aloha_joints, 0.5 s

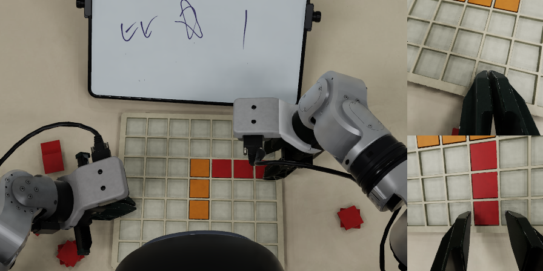R joints -65 -46 58 21 13 35 73, 310 -107 23, -8 39 -92, 99 -9 -13, 34. L joints -29 45 -29 -5 -11 28 -58, 260 79 14, 13 -70 -70, -98 -18 -1, 2. Camera -4 7 864, 39 -3 -92, -4 -100 2
[-0.503, 0.789, -0.503, -0.094, -0.192, 0.485, -1.009, 0.03, -1.139, -0.810, 1.010, 0.374, 0.222, 0.617, 1.274, 0.41]

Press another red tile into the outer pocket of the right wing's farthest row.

[-0.501, 0.788, -0.510, -0.095, -0.193, 0.500, -1.011, 0.03, -1.155, -0.826, 1.010, 0.350, 0.222, 0.640, 1.291, 0.37]
